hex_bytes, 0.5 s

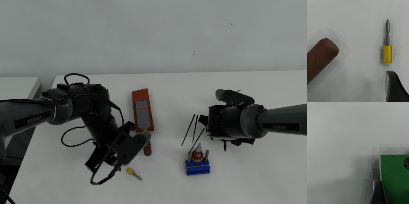R 185 557 387, 29 82 49, 85 1 -52, 44. L -107 531 280, 14 99 -10, -60 0 -80, 22. Camera 580, -4 74 67, 100 5 0

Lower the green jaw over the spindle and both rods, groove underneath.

8B67FB6587F771B5CAFFF800800800800800800C5C
